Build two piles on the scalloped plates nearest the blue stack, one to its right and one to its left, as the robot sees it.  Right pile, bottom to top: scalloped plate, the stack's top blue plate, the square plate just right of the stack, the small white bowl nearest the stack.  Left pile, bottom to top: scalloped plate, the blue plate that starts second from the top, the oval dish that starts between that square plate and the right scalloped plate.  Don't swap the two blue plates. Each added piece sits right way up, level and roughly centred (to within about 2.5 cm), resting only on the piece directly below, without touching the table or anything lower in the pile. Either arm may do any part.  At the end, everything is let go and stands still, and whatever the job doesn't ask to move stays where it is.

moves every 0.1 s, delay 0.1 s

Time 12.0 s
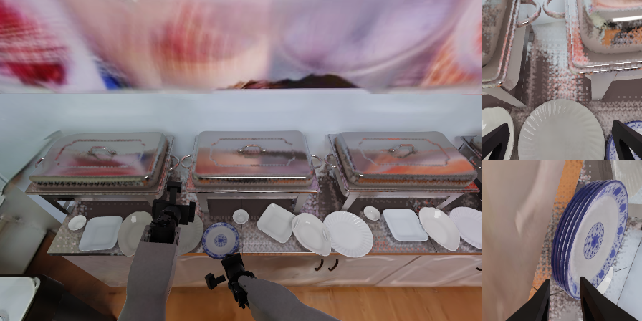C549 R489733330472569566472428563026e583650233 L444684360492562578599514499089e453653209 E500549

R499499502
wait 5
R498502501
R496503503
R494505503
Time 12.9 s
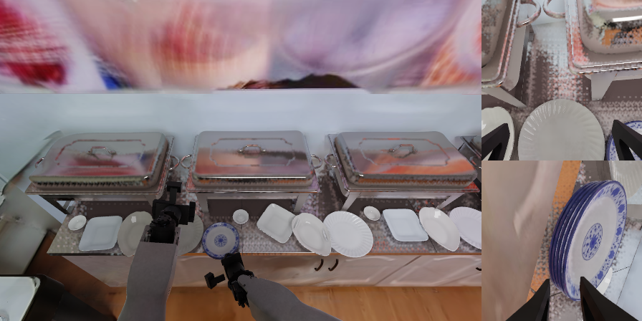C549 R488734330472569566472428563026e581650234 L444684360492562578599514499089e453653209 E500549

R494504503
R495504503500499500500
R498503502
R500502501
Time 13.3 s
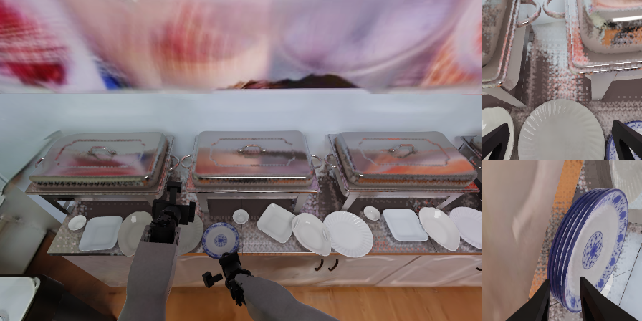C549 R486735332471569566472428563026e579650235 L444684360492562578599514499089e453653209 E500549

hold
hold
hold
R500501499500500500480
R500500499500500500480
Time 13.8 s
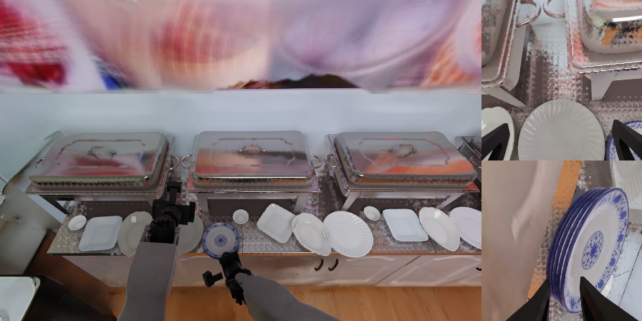C549 R486735332471569566472428563016e579650235 L444684360492562578599514499089e453653209 E500549

R500500499500500500491
hold
hold
hold
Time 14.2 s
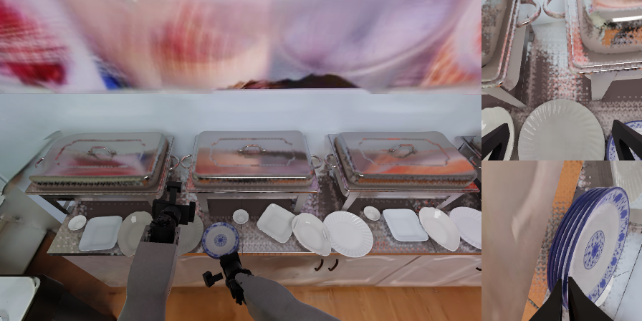C549 R486735332471569566472428563005e579650234 L444684360492562578599514499089e453653209 E500549

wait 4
R503496495503500501500
R505493491505500502500
R505490485506500503500
R509492483506500502500
R511492483502500500500
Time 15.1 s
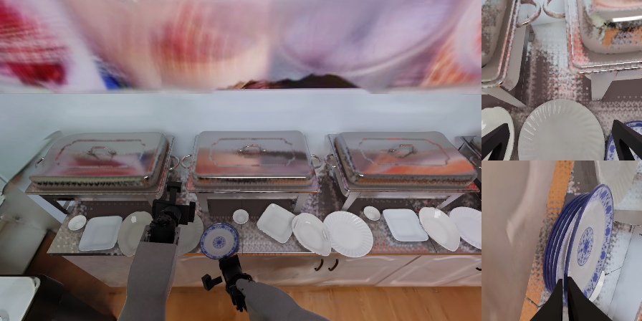C549 R487731328468563571475422558004e582650231 L444684360492562578599514499089e453653209 E500549

R510491484498500499500
R507492486495499498500
R506495487493499497500
R505499490493500497500
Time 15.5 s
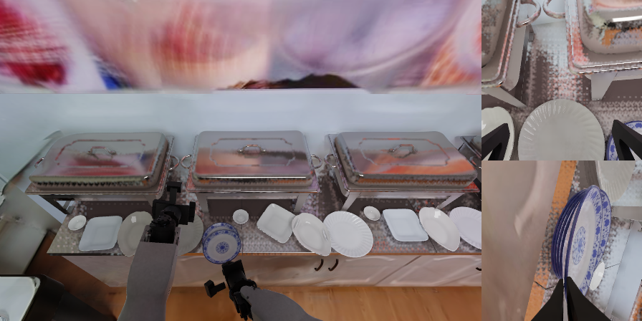C549 R489729321470569566473427563003e588650228 L444684360492562578599514499089e453653209 E500549

R505500495494500497500
R504499500497500498500
R503498503
R500500500
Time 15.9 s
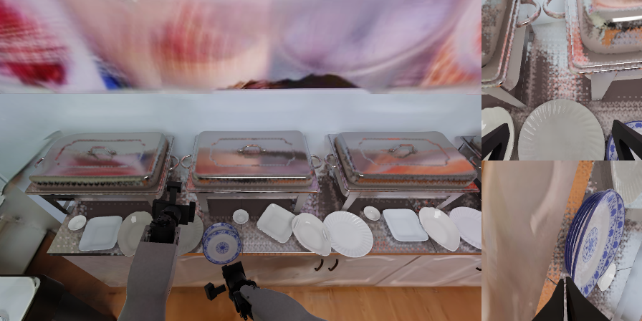C549 R490729321471572563471430566003e589650229 L444684360492562578599514499089e453653209 E500549

R500500500
hold
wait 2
R501500501500500500526
R501500501500500500526
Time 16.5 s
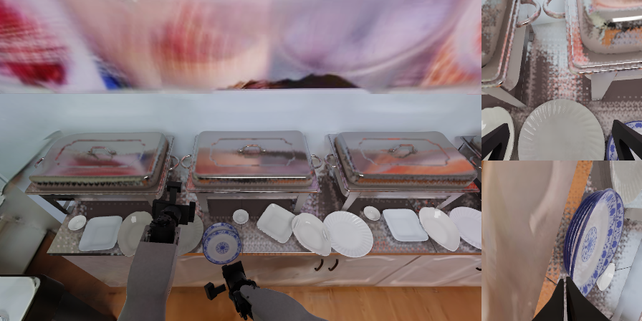C549 R490729321471572563471430566012e589650229 L444684360492562578599514499089e453653209 E500549

R500500500500500500516
hold
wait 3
R501501504501496502500
R501503509503492503500
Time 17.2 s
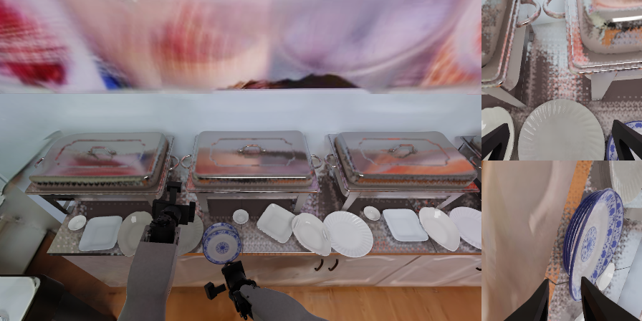C549 R489728321469571563471429565028e590650230 L444684360492562578599514499089e453653209 E500549

R505505514505489504500
R511508517505489504500
R510508517504488505500
R509508517504488504500
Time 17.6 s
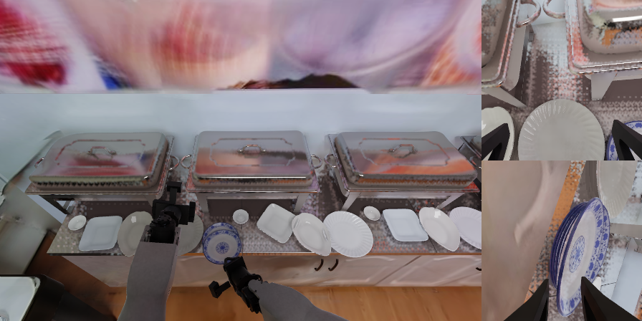C549 R489730326453564562467423554028e592648233 L444684360492562578599514499089e453653209 E500549

R506506514504490504500
R505504512504492503500
R504503506502496501500
R503503501
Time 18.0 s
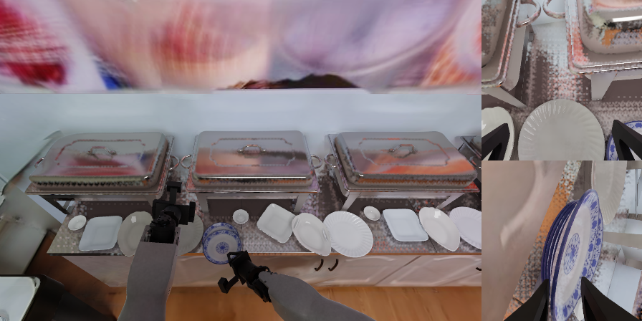C549 R491731331444558559465419547028e594647237 L444684360492562578599514499089e453653209 E500549

hold
hold
hold
R501500499500500500473
R501500499500500500473
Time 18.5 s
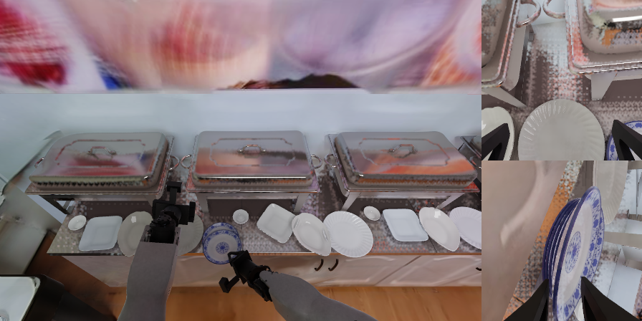C549 R491731331444558559465419547015e594647237 L444684360492562578599514499089e453653209 E500549

R501500500500500500486
hold
hold
hold
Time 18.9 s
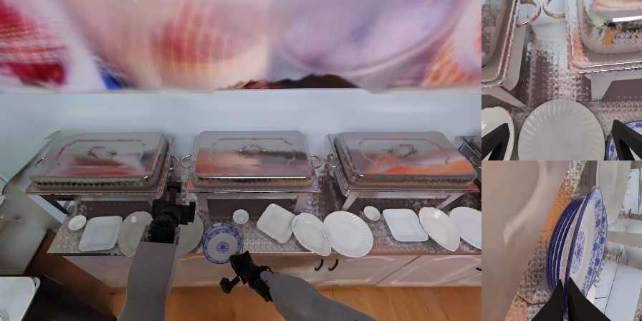C549 R491732330445559559464419547003e595647237 L444684360492562578599514499089e453653209 E500549

R500495499504499503498
R500491497509498505498
R508488493513498507498
R515487492515498508498
R537492497509502504498
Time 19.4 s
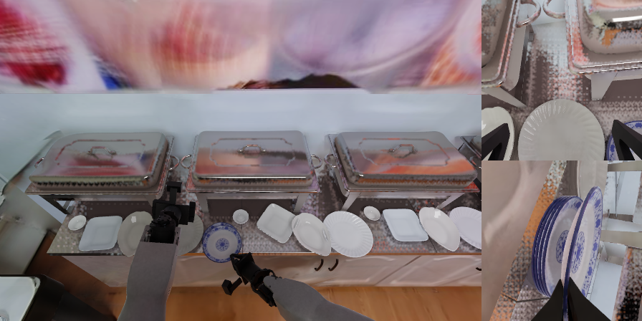C549 R493727330438542566472409532003e599646234 L444684360492562578599514499089e453653209 E500549

R555499502502506500498
R569499509500509500498
R574497514501511500498
R573498512501510499498
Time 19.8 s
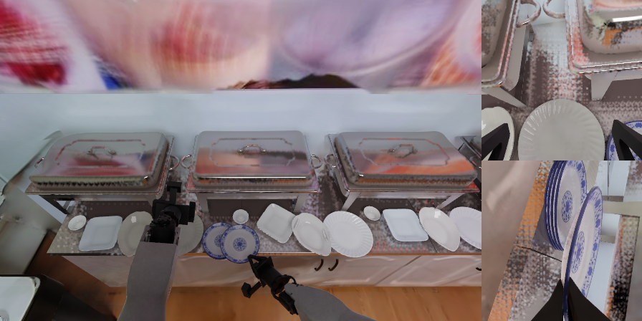C549 R516727332445541573475409533003e610644228 L444684360492562578599514499089e453653209 E500549

R569498508500509500498
R568499506500509500498 L503505493500506505460
R569498507501509500498 L506510487501512509460
R569498508501509500498 L509522473501522518460
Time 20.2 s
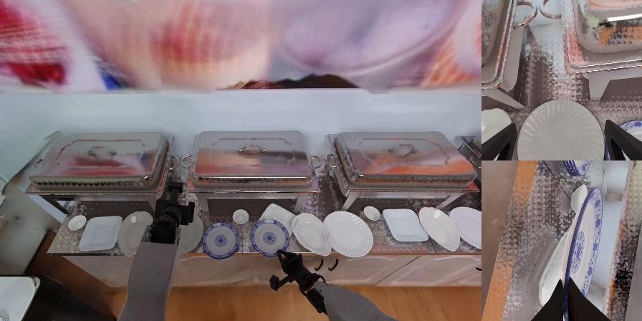C549 R543727335455541579480409535003e621639224 L448685359496561579598519491056e448652207 E500549

R570498509500509500498 L508531463501527524470
R569498510500508500498 L508532461501530527486e432480473
R543498506500505499498 L508527466501526522495e444481480
R545499505500505499498 L508526466501527522500e445479485
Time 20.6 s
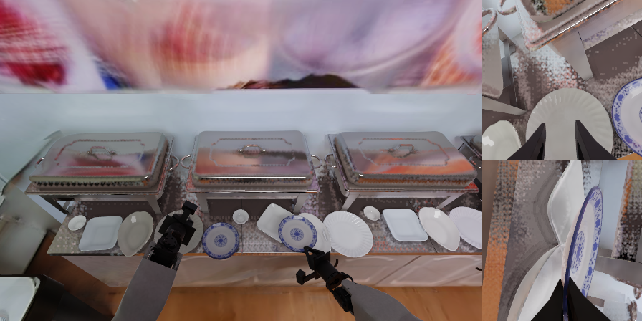C549 R568727339464541584483409538003e629635221 L452695348504560580582543463025e431648199 E500549

R526498503500504500498 L504520474500520517500
R539498506501506501498 L504521473501521519500
R526499504501504501498 L503515481502516514500
R544498507501505500498 L509522473501522518500
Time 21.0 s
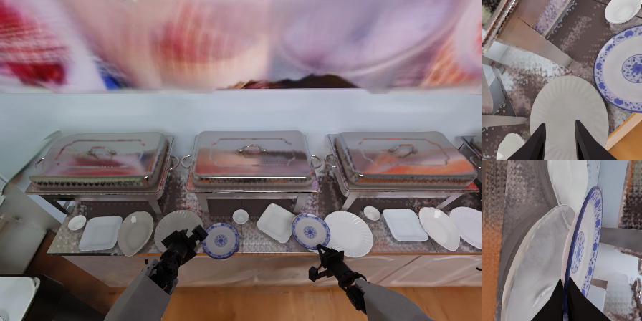C549 R580727340469541586487409539003e633633220 L457704337514560578553562442025e414641196 E500549

R534499505500504499498 L502515483501515513500
R543497507500506499498 L507523472501523519500
R552498509501507500498 L508527469502529524500
R554503509501506500498e503498499 L513531462502534528500
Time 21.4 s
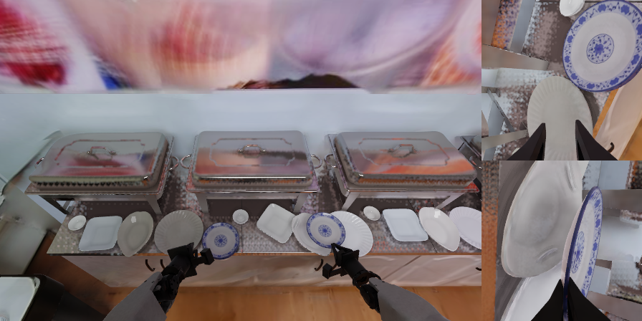C549 R596727343475540588490408539003e635631220 L464715323525565572510572432025e404635197 E500549

R551508507500505499498 L505529467502529526500
R542514505 L503517481502521519500
R532518504 L502509491502514512500
R524514506 L500502499501507505500
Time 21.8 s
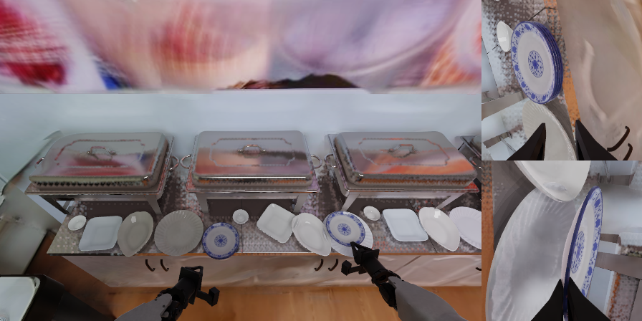C549 R614732344479542588490409540003e635631221 L466722314527570566476571434025e397630200 E500549

R515509508 L498500502501503502500
R504501508 L497500501
R498499507 L498500501
R496497505
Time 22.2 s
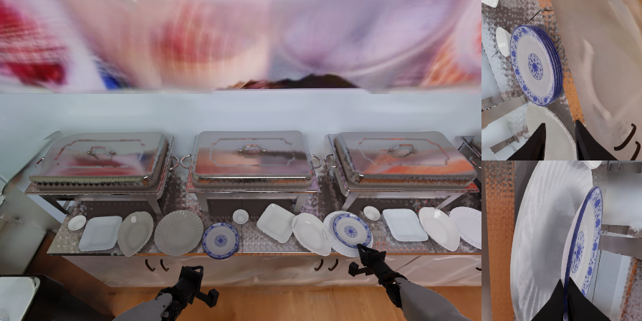C549 R619735345480542589491409541003e633632223 L466722315528570566473572436025e396630201 E500549

R497498503
R498497503
R498497503
R498498503
R498498502
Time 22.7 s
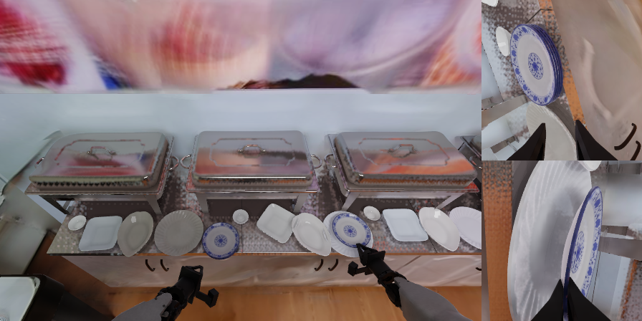C549 R618735346480541589491409540003e632632223 L466722315528570566473572436025e396630201 E500549

R499498502
hold
hold
R500506499 L500505507500504500500
R499513498 L500510515500508500500
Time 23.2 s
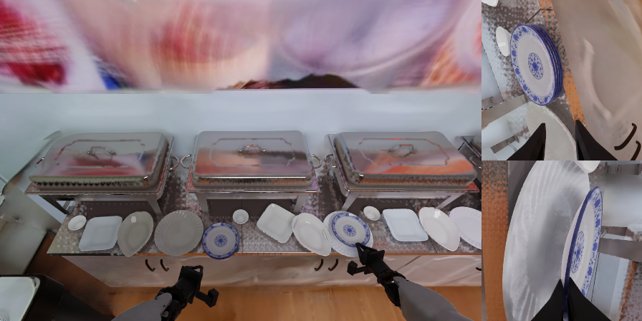C549 R618735346479540589491409539003e631633224 L466723315530570565472571436025e396630203 E500549

R499515497 L497514528500512500500
R498513496 L497514537501514500500
R498507497500499500514 L498511536502512500500
R500504498500500500510 L501508530502509500500
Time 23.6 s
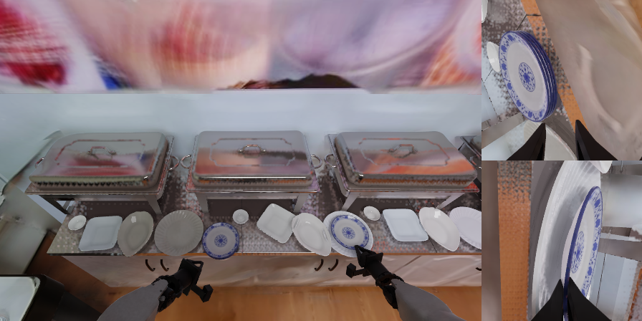C549 R618739345479540589491408539004e629635225 L463730325540570559461571442025e398631212 E500549

R501503499499500500508 L505508517501504500500
R500505497 L509508510
R500505496 L511508504
R500505496 L509507503
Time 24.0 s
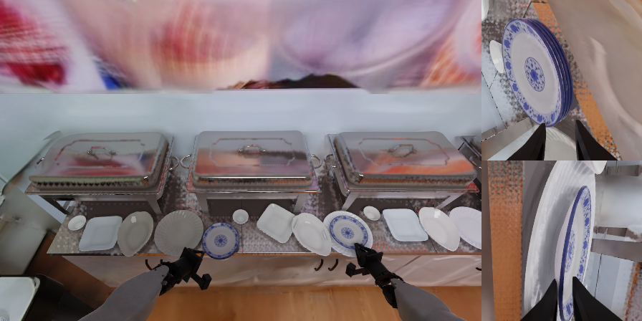C549 R618738346479538590491408538013e628635226 L465732330542570558459571443025e401633218 E500549

R500505496 L506505503
R500504497 L505502505
R500504498 L504500504
R500503498 L504500501
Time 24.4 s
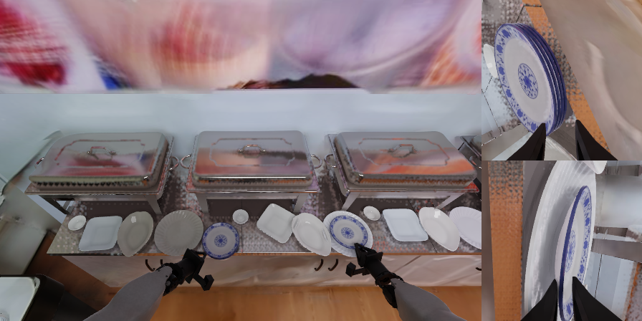C549 R618738346479539590492408538013e628635226 L466734331542570558459571443025e403635218 E500549

R501502498 L503500500
R500502498 L503500500
R500502498 L503500500
R500502498 L502499500
R500502498
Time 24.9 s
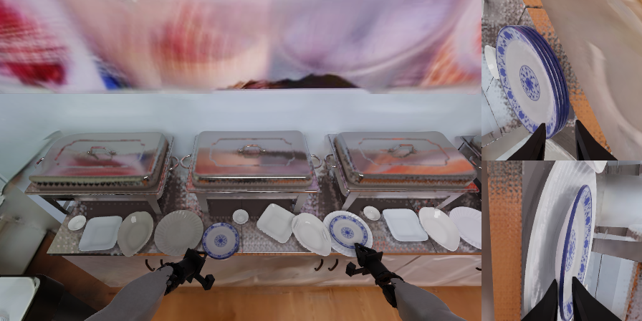C549 R618738346479539590492408538012e628635226 L467734331542570558459572444025e404635219 E500549

R500502499
hold
R500499498 L500502501
R500497498 L502503503
R502494490 L503504504
R504492483 L505503504
R505490476 L506503505500501500500
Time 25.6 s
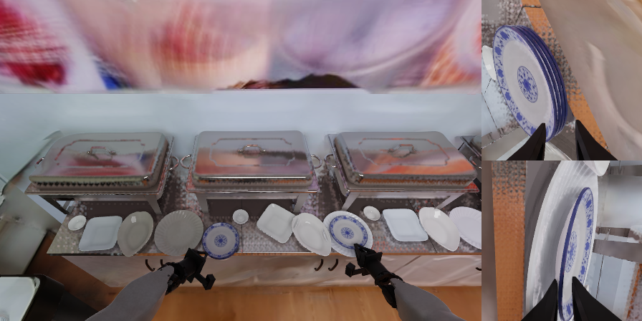C549 R615738343478541589492409540012e631634223 L467735332542570558459572444025e405636220 E500549

R512486477 L505504505
R519478471 L504503505
R522471466 L503502505
R524468461 L503501502
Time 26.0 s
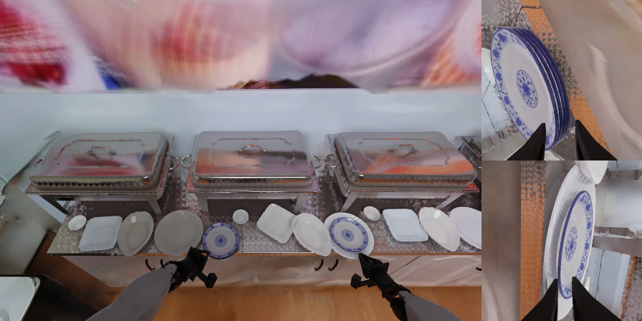C549 R619733331478541588492409541012e639627214 L468737333543570557458571444025e407636221 E500549

R524468460
R518473470
R512478479
R507485494
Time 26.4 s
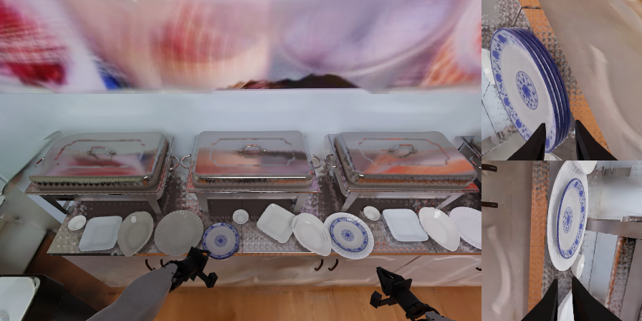C549 R628726317479543588490410542012e650618205 L469737334543570557458571444025e407637221 E500549

R501488502503500500500
R499491506503500501500
R499491507503500501500
R500491507503500501500
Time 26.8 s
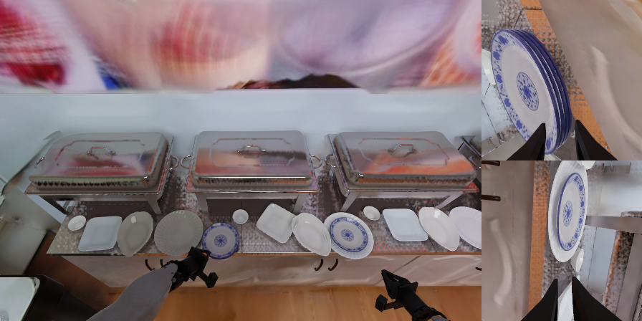C549 R628725317479543588490410541012e652615203 L469737334543570557458571444025e407637221 E500549

R500491506503500501500
R500493505
R499496503
R499498502
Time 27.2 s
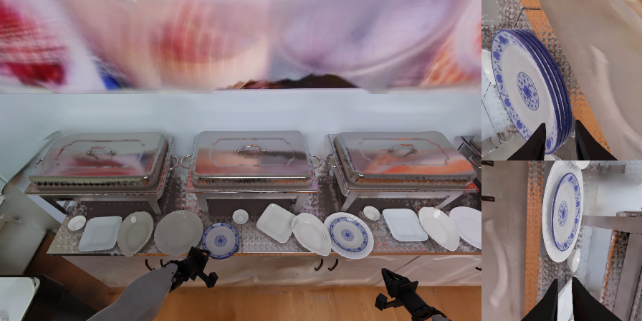C549 R628724317479541589491409540012e652615203 L469737334543570557458571444025e407637221 E500549

R500499501
R500499501
hold
hold
L500500500500501500479
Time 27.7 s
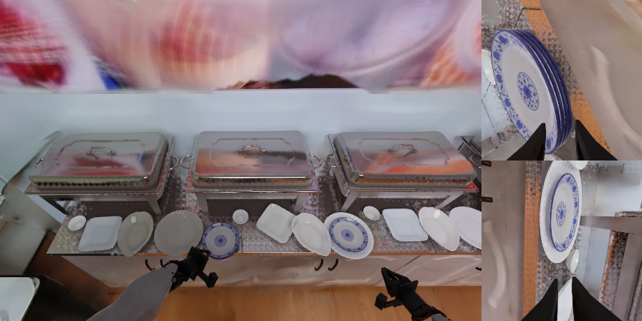C549 R628723318478540589491409539012e652615204 L469737334543570557458571444025e407637221 E500549

L500500500500501500479
L499500500500500500491
hold
hold
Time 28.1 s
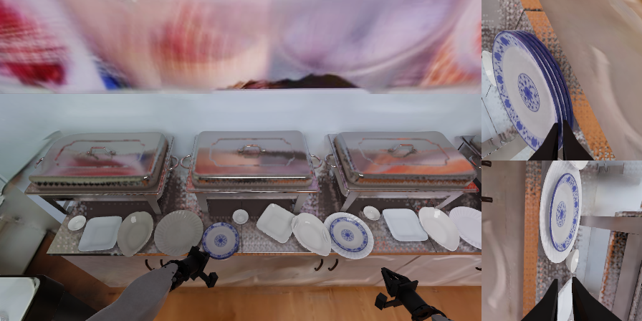C549 R628723318478540589491409539012e652615204 L469737334543570557458572444004e407637221 E500549

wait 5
L497496496502500498500
L494492493505500496500
L490490489506500496500
L487491484505500496500
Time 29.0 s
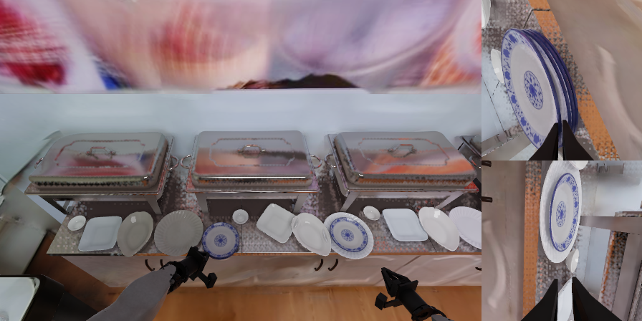C549 R628723318478540589491409539012e652615204 L468735332546565561461576448003e405636219 E500549

L488490485501500499500
L488491485498500502500
L500500500500500500500
L500500500500500500500
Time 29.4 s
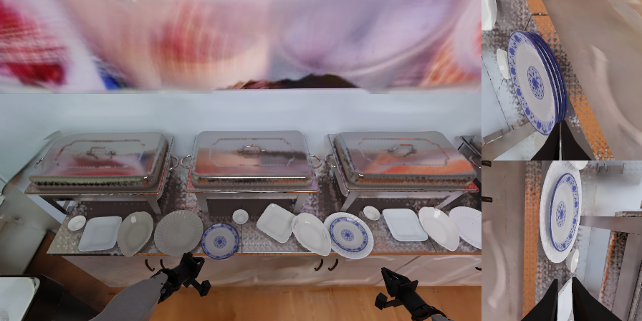C549 R628723318478540589491409539012e652615204 L464731328547564561461577450002e401633215 E500549

L501502498
L504496498
hold
hold
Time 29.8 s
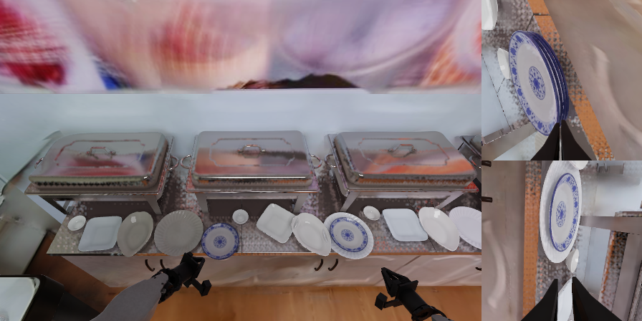C549 R628723318478540589491409539012e652615204 L465732328546564561461576449002e401633215 E500549

L499499500500500500524
L500500500500500500524
L500500500500500500515
hold
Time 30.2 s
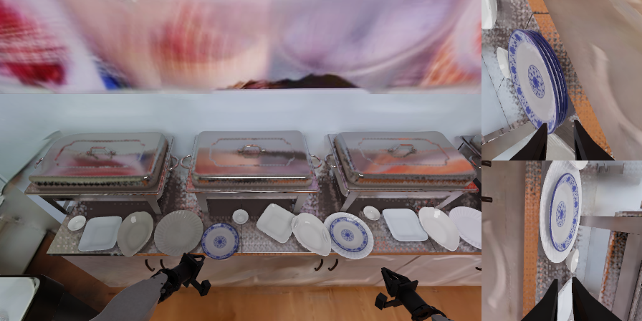C549 R628723318478540589491409539012e652615204 L465732328546565561461576449024e401633215 E500549

hold
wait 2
L502502504498500501500
L505504508497500503500
L506504510496500503500
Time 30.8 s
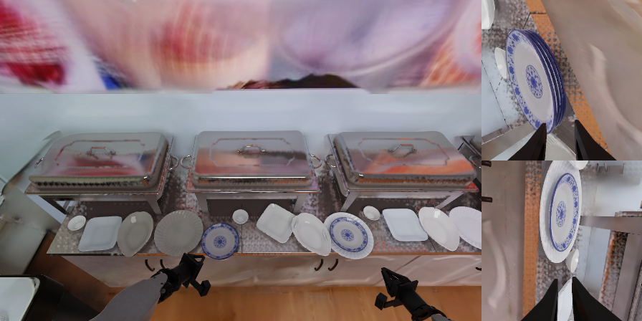C549 R628723318478540589491409539012e652615204 L464734328544568558458573446024e401634216 E500549

L509500513497500502500
L506499509
L503500504
hold
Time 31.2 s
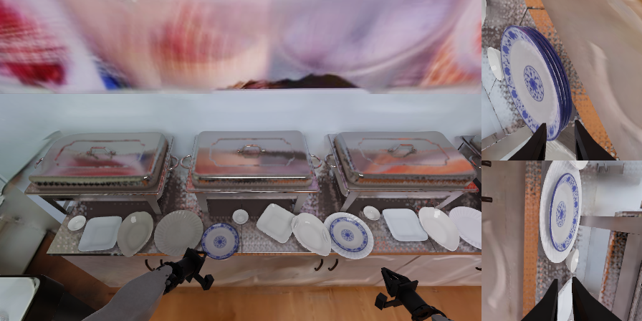C549 R628723318478540589491409539012e652615204 L466733332543569558457572445024e403634219 E500549

hold
L501501499
L502501499
hold
L503503501
L504505502500502500500
